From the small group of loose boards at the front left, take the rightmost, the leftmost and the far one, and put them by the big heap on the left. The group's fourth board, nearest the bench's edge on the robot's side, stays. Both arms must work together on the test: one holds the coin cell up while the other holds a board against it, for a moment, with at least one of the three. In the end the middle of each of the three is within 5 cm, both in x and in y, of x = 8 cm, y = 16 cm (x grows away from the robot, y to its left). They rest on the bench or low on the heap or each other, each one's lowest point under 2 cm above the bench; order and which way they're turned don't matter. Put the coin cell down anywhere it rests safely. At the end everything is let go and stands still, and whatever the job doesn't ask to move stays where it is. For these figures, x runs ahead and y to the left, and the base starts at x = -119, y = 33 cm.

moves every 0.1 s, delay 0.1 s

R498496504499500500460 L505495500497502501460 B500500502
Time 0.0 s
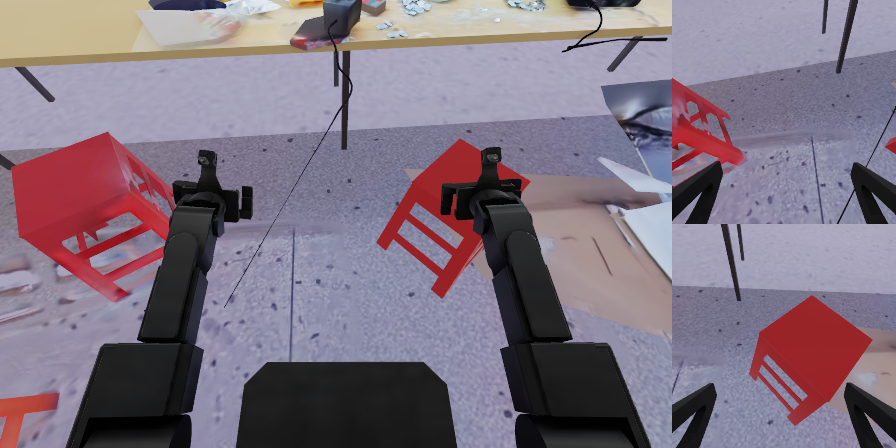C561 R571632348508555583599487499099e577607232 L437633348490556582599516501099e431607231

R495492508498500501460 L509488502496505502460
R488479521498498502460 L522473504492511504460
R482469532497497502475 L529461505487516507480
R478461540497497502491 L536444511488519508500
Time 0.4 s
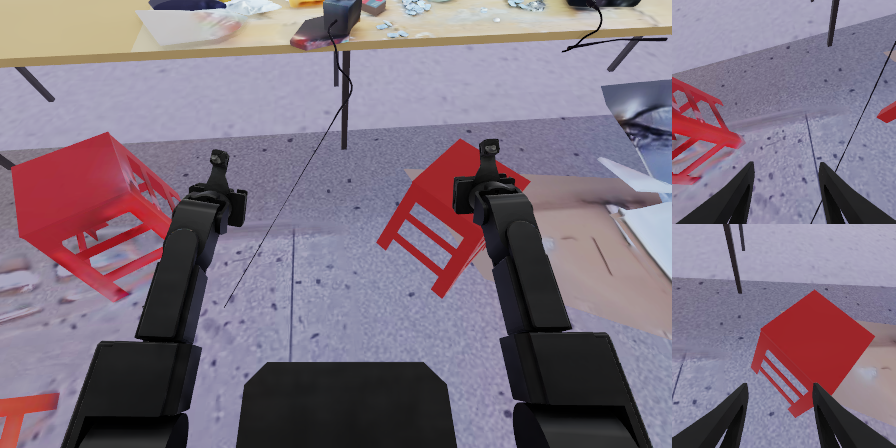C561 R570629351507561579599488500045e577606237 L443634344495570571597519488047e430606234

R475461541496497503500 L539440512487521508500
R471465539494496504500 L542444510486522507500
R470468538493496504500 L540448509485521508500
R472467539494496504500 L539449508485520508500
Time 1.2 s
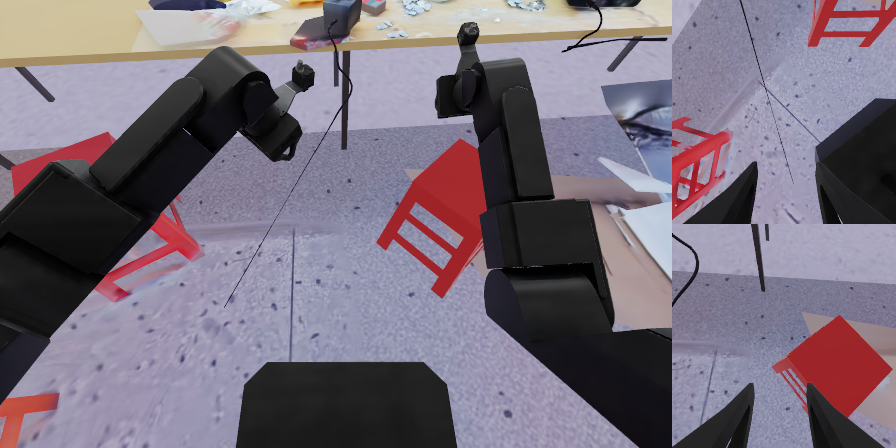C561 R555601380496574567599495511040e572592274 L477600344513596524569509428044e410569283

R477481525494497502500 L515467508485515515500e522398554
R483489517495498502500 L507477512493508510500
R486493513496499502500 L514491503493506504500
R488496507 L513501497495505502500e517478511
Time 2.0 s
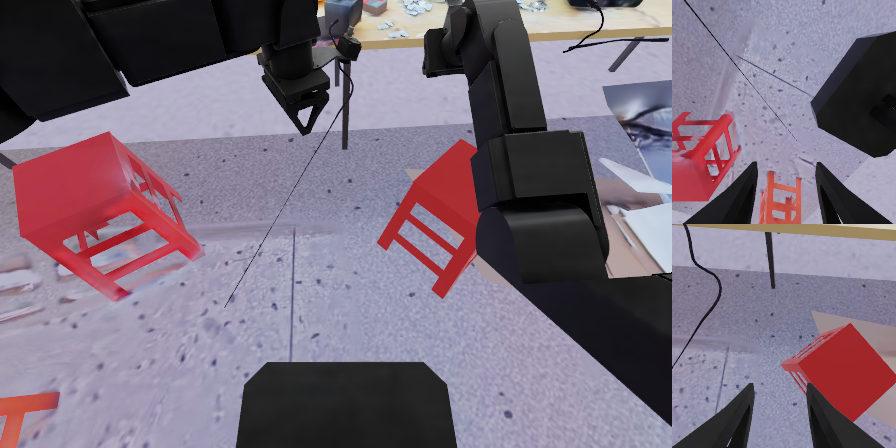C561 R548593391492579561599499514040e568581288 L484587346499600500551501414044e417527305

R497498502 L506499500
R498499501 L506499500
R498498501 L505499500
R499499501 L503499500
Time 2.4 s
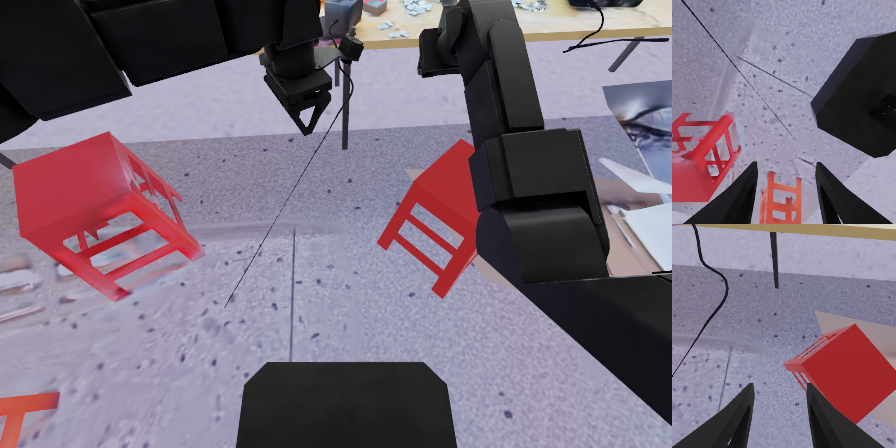C561 R546592391491579561599500515040e568581289 L485587346499600500550501413044e417527306

hold
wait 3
B504503497
B508506494
B512508492
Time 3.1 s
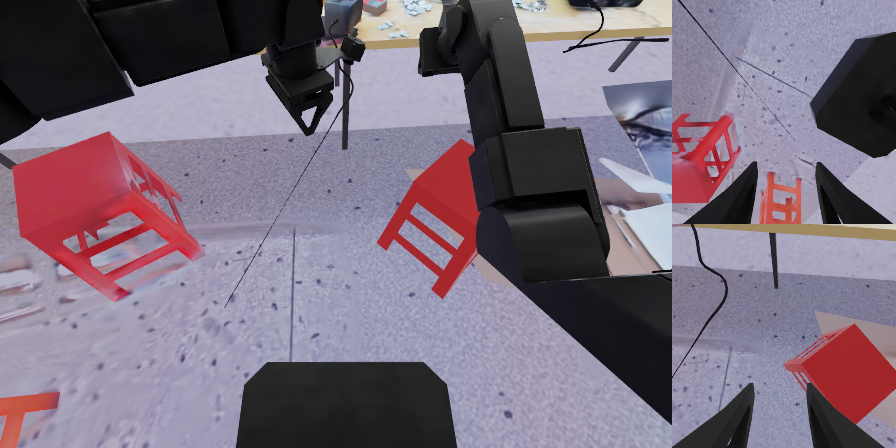C561 R546592391491579561599500515040e568581289 L485588345499600500550500413044e418527306

B516510491
B517512490
B517512490
B517512490
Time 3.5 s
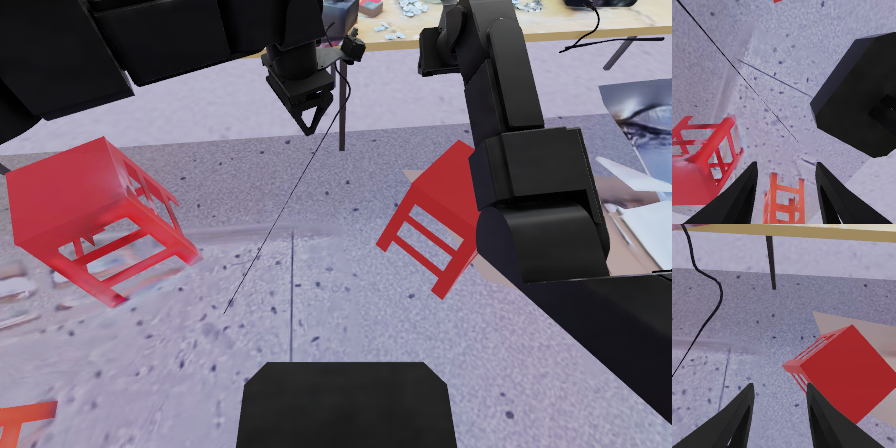C561 R546592391491579561599500515040e568581289 L486588345499600500550500413044e418527306

B517512491
B517512491
B517513491
B517513490
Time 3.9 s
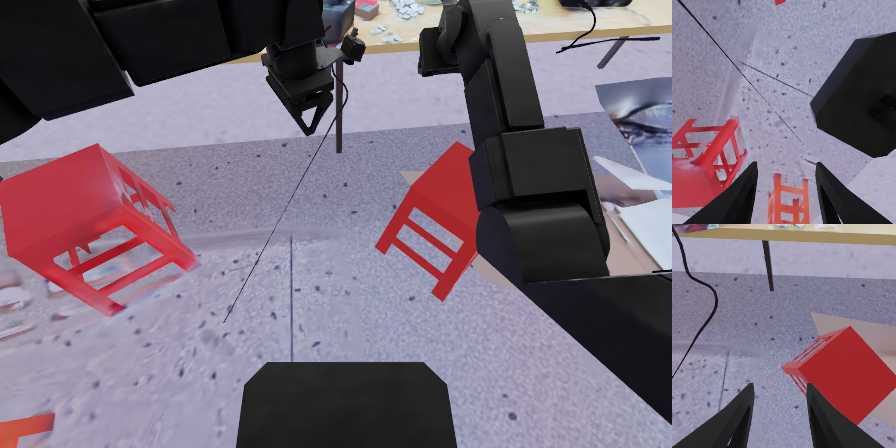C561 R546592391491579561599500515040e568581289 L486588345499600500550500413044e418527306

B517513490
B518512490
B518512490
B518512491
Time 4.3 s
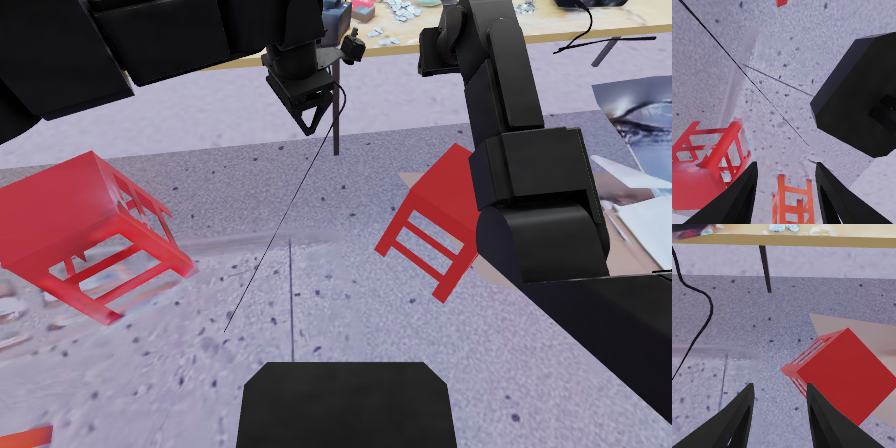C561 R546592391491579561599500515040e568581289 L486588345499600500550500413044e418527306

B517512491
B517513491
B517513491
B517513490
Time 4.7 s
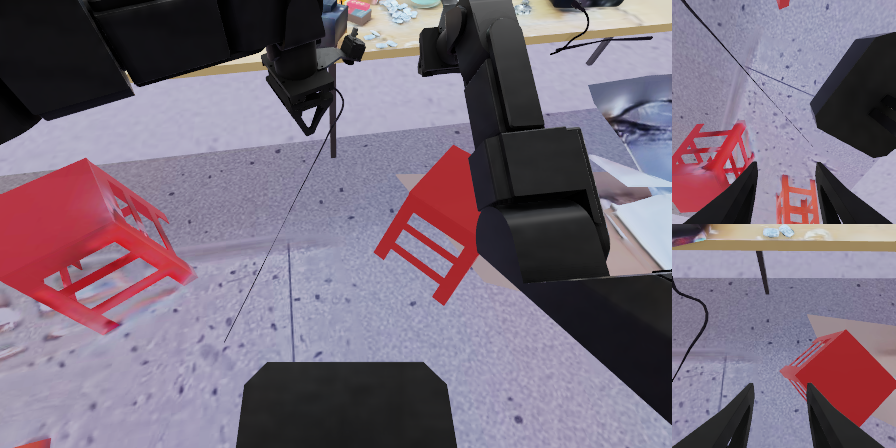C561 R546592391491579561599500515040e568581289 L486588345499600500550500413044e418527306

B517512490
B517512490
B517512491
B517512491
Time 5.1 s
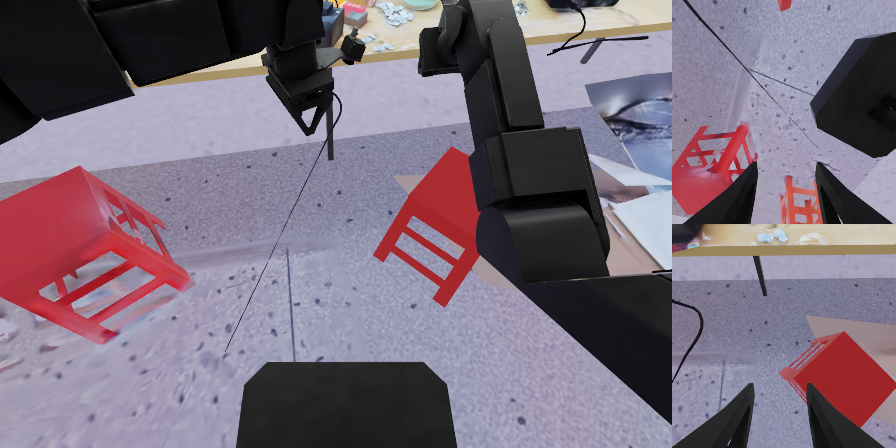C561 R546592391491579561599500515040e568581289 L486588345499600500550500413044e418527306

B517513491
B517513490
B517513490
B517512490
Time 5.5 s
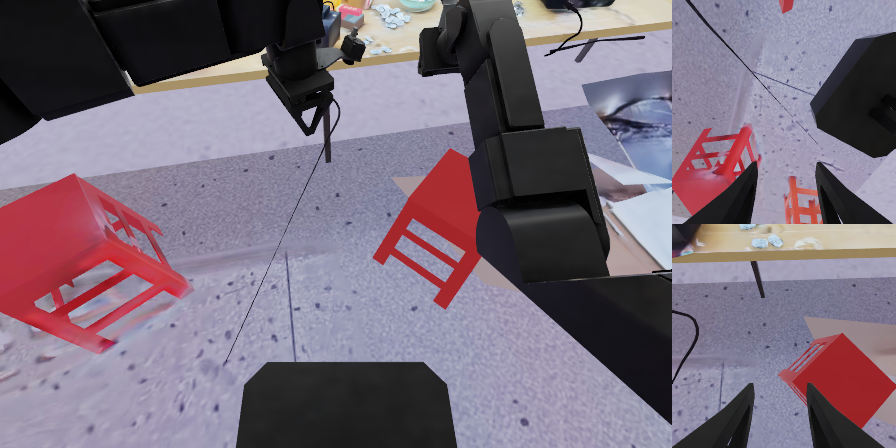C561 R546592391491579561599500515040e568581289 L486588345499600500550500413044e418527306

B517512490
B517512491
B517512491
B517513491
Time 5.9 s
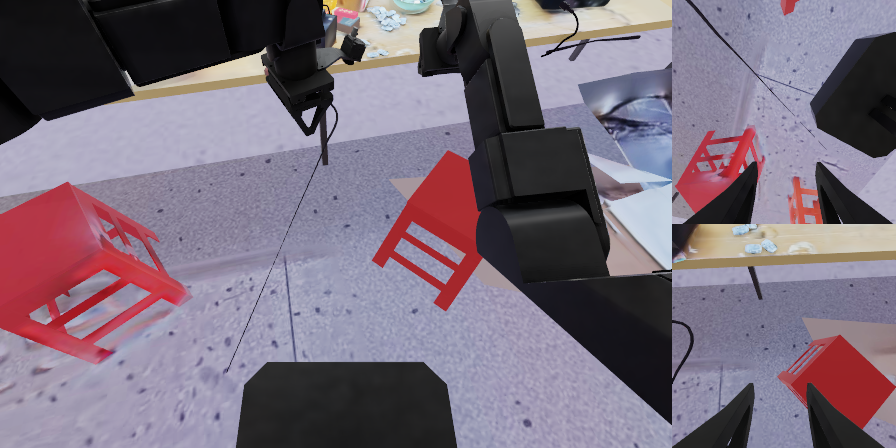C561 R546592391491579561599500515040e568581289 L486588345499600500550500413044e418527306

B517513490
B517513490
B517513490
B518512491
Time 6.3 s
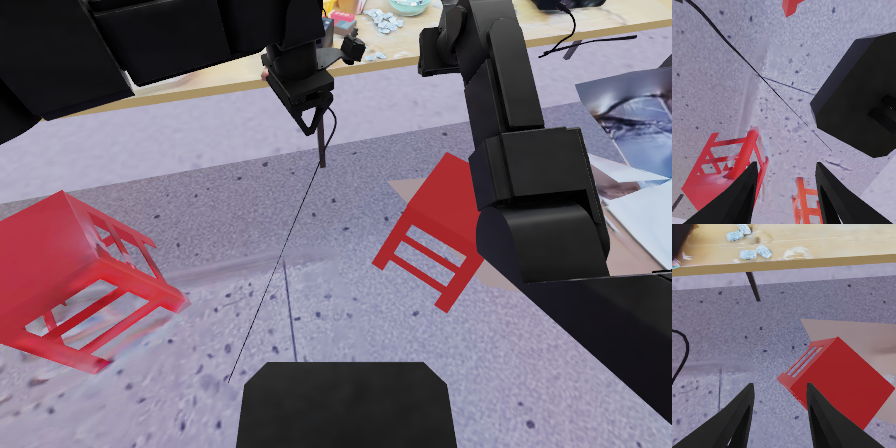C561 R546592391491579561599500515040e568581289 L486588345499600500550500413044e418527306

B518512491
B517512491
B517513490
B517513490
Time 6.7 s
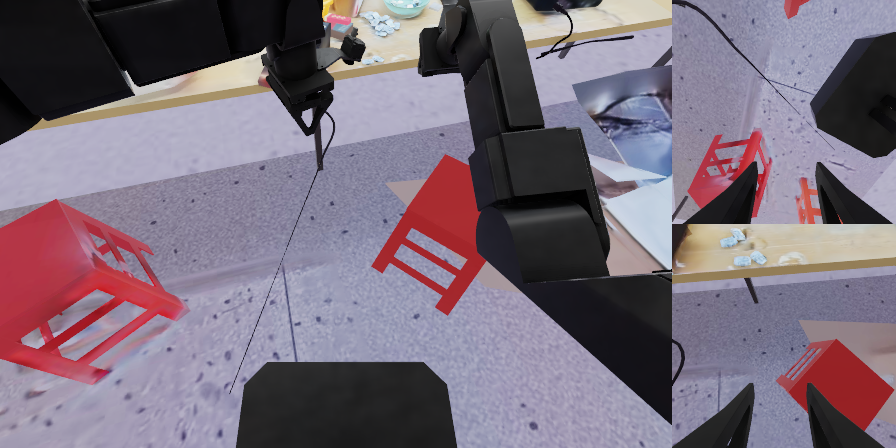C561 R546592391491579561599500515040e568581289 L486588345499600500550500413044e418527306

B517513490
B517512491
B517512491
B517512491
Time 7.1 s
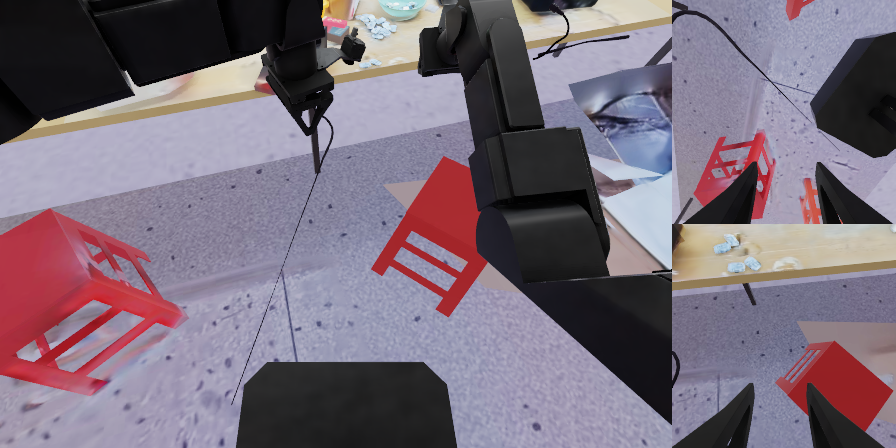C561 R546592391491579561599500515040e568581289 L486588345499600500550500413044e418527306

B517513490
B517513490
B517513490
B517513491
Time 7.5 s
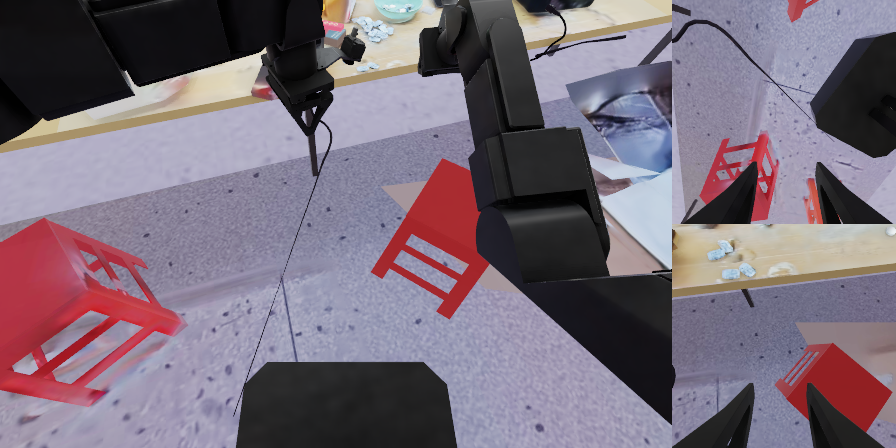C561 R546592391491579561599500515040e568581289 L486588345499600500550500413044e418527306

B517512491
B517512491
B517512490
B517513490
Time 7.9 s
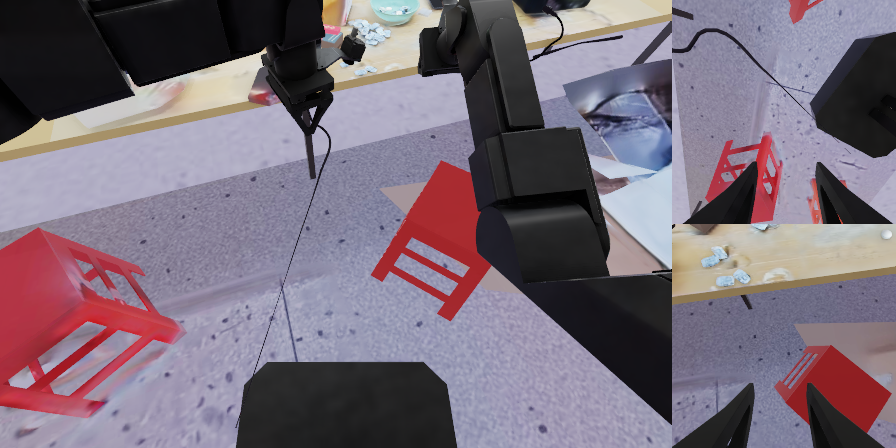C561 R546592391491579561599500515040e568581289 L486588345499600500550500413044e418527306

B517513490
B517513490
B517513491
B517513491
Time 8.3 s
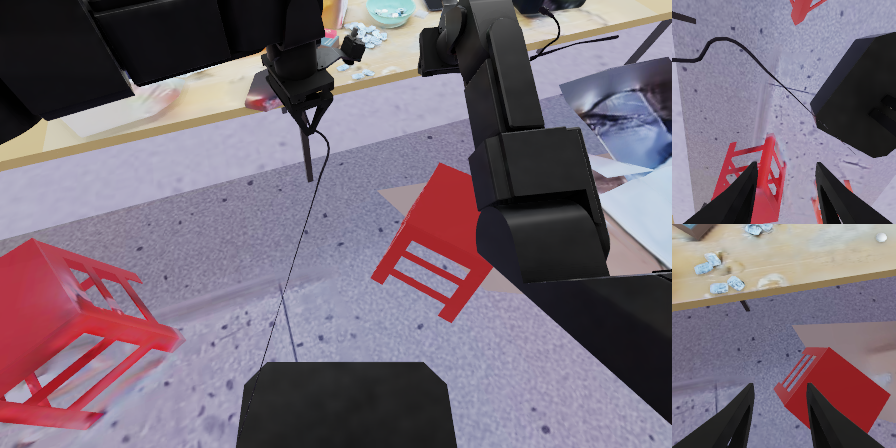C561 R546592391491579561599500515040e568581289 L486588345499600500550500413044e418527306

B517512490
B517512490
B517512490
B517513491
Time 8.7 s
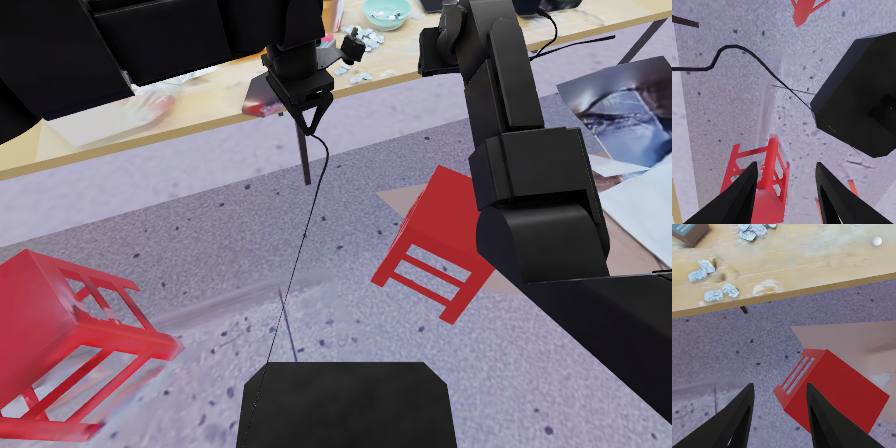C561 R546592391491579561599500515040e568581289 L486588345499600500550500413044e418527306

B517513491
B517513491
B517513491
B517513490
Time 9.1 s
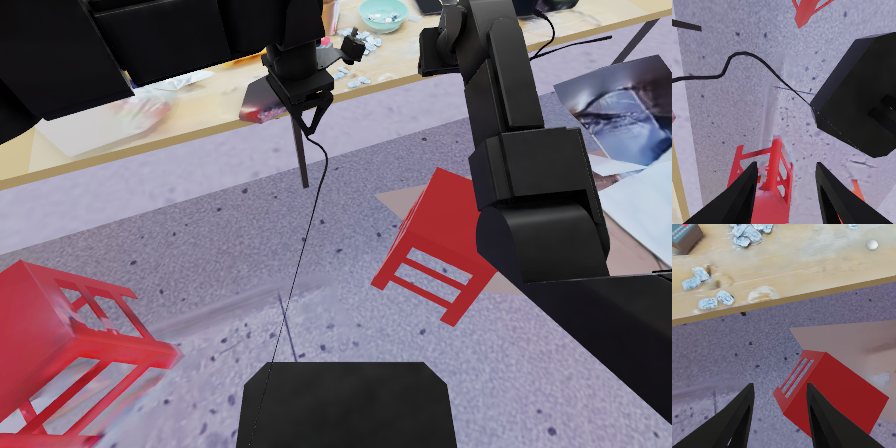C561 R546592391491579561599500515040e568581289 L486588345499600500550500413044e418527306

B517512490
B517512490
B517512490
B517513491
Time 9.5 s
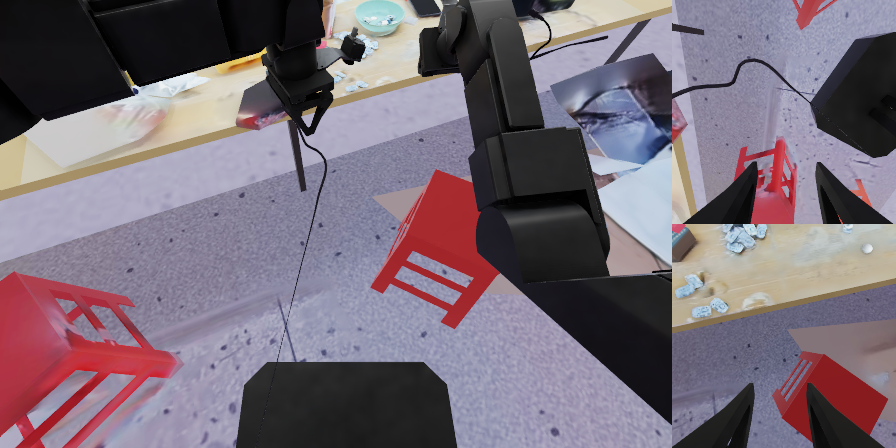C561 R546592391491579561599500515040e568581289 L486588345499600500550500413044e418527306

B517513491
B517513491
B517513491
B516513490
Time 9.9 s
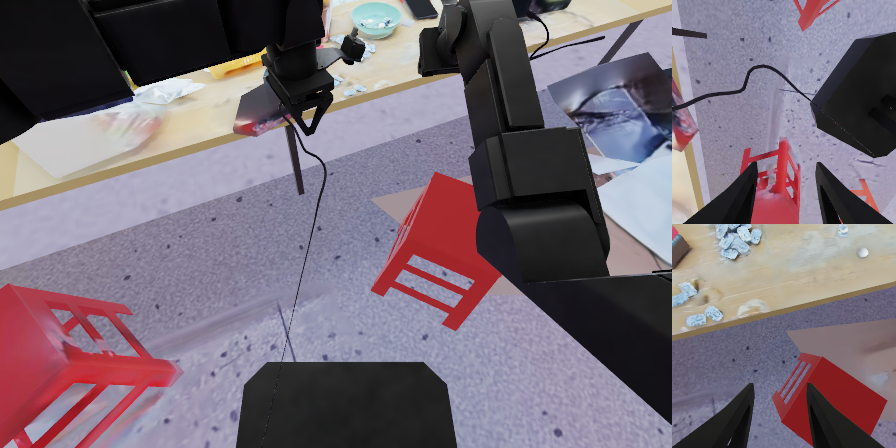C561 R546592391491579561599500515040e568581289 L486588345499600500550500413044e418527306

B516513490
B516512490
B517512491
B517512491
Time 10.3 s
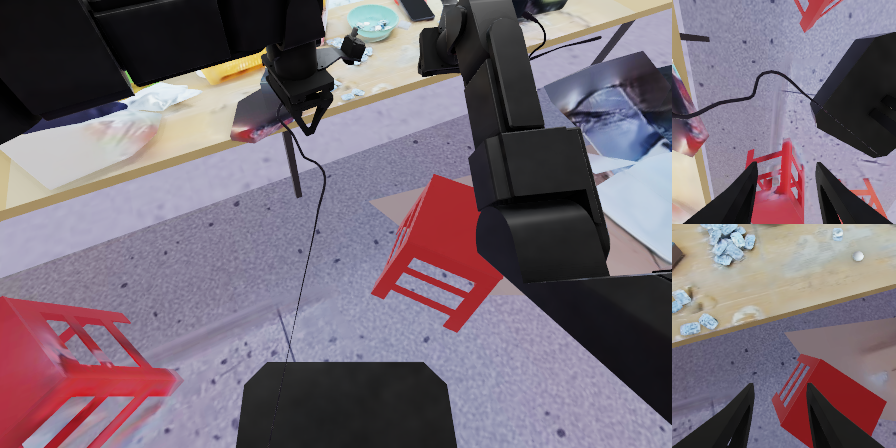C561 R546592391491579561599500515040e568581289 L486588345499600500550500413044e418527306

B517513490
B517513490
B517513490
B517513491
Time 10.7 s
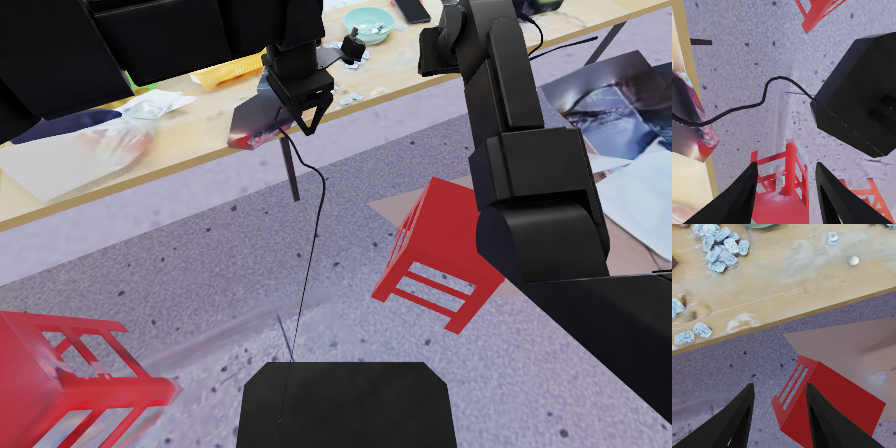C561 R546592391491579561599500515040e568581289 L486588345499600500550500413044e418527306

B517513491
B517513491
B517513491
B517513490
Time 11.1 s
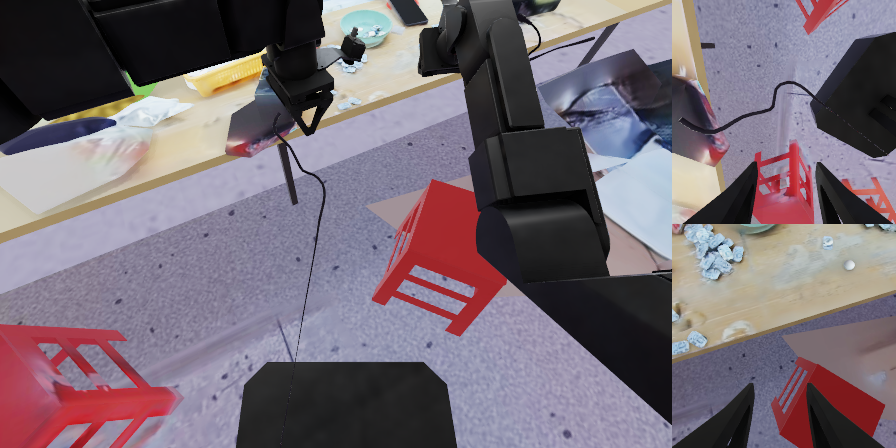C561 R546592391491579561599500515040e568581289 L486588345499600500550500413044e418527306

B516512490
B516512490
B516512491
B517513491
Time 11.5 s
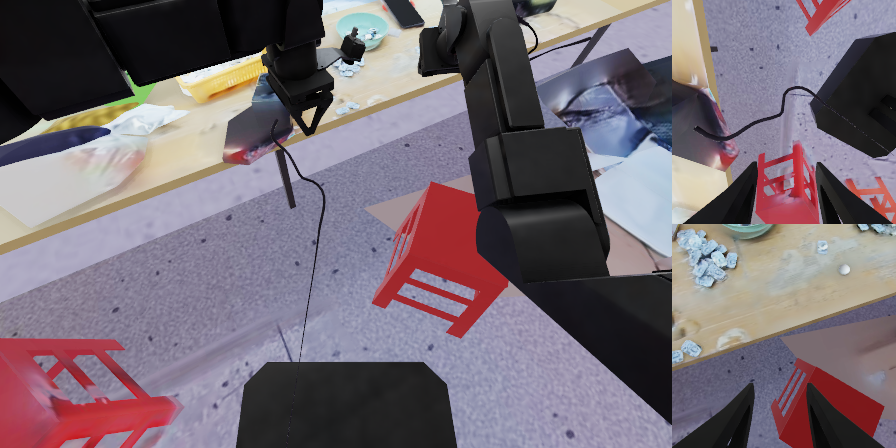C561 R546592391491579561599500515040e568581289 L486588345499600500550500413044e418527306

B517513491
B517513491
B517513490
B517513490
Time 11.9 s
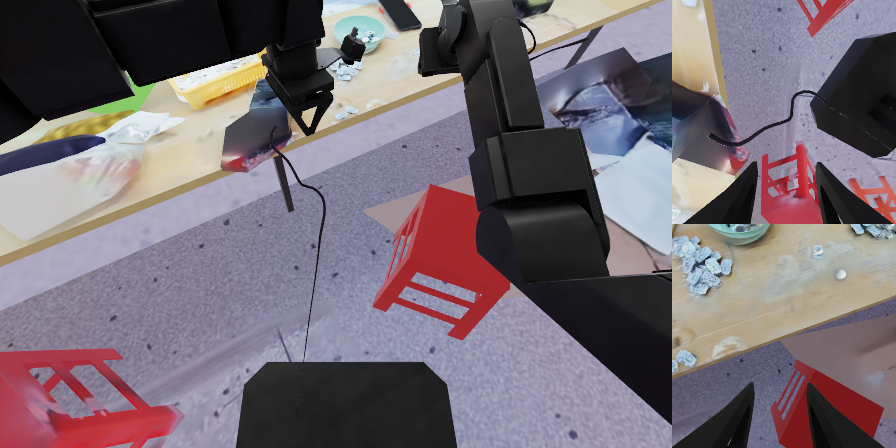C561 R546592391491579561599500515040e568581289 L486588345499600500550500413044e418527306

B517513490
B517513490
B517513491
B516513491
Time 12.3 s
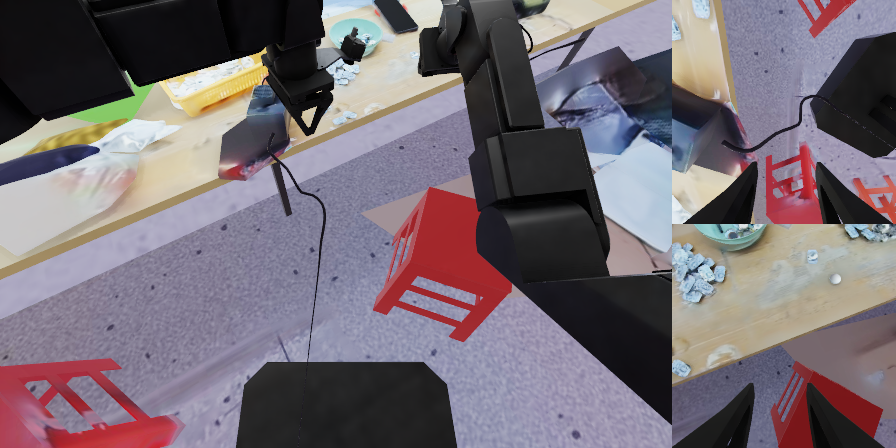C561 R546592391491579561599500515040e568581289 L486588345499600500550500413044e418527306

B516513491
B516512491
B517512490
B517512490
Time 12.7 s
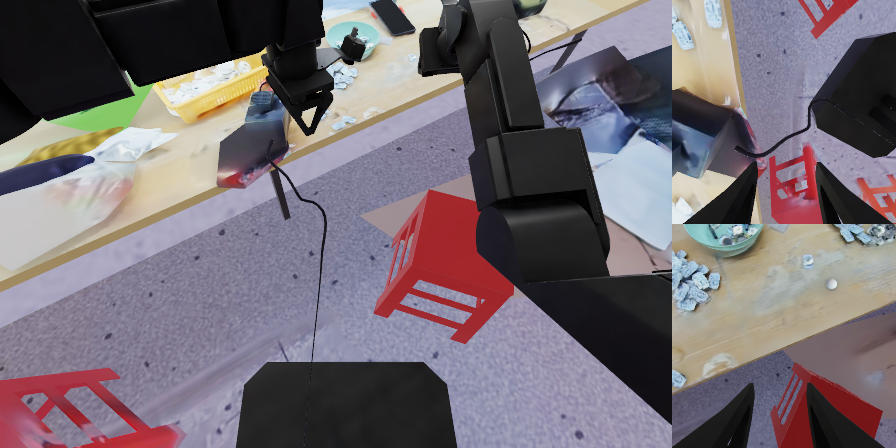C561 R546592391491579561599500515040e568581289 L486588345499600500550500413044e418527306

B517513490
B517513490
B516513491
B516513491
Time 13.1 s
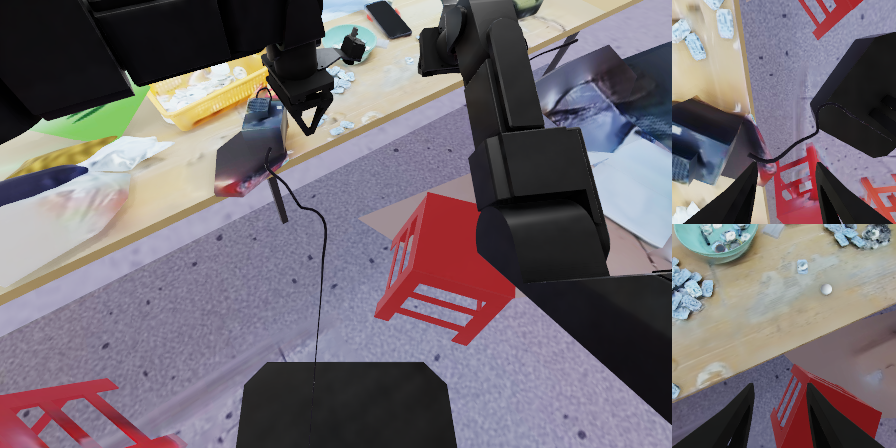C561 R546592391491579561599500515040e568581289 L486588345499600500550500413044e418527306

B516513491
B516513490
B517513490
B517513490
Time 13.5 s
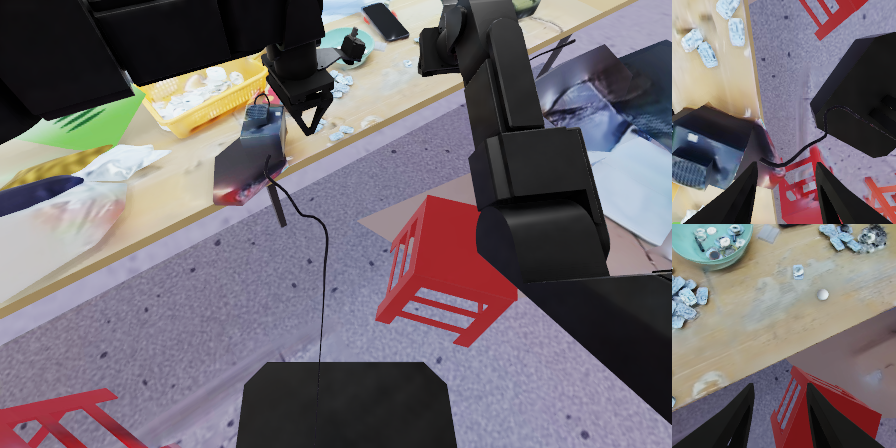C561 R546592391491579561599500515040e568581289 L486588345499600500550500413044e418527306

B517513490
B517513491
B517513491
B516512491
